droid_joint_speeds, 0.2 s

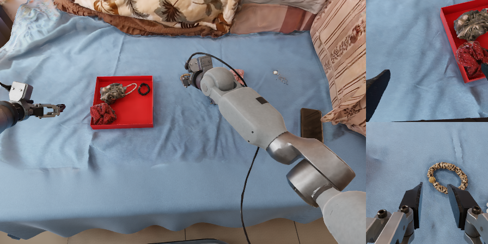R joints -25 77 -15 56 41 -36 9, 703 -52 54, 62 21 -75, 33 -94 1, 32. L joints -38 -11 109 -100 -93 8 -9, 512 412 177, 63 -12 -77, -18 -98 0, 100. Camera 104 29 820, 46 -6 -89, -5 -100 4

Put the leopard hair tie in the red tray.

[0.17, 0.00, -0.28, -0.21, 0.32, 0.14, 0.04, 0.68, 0.00, 0.00, 0.00, 0.00, 0.00, 0.00, 0.00, 0.00]
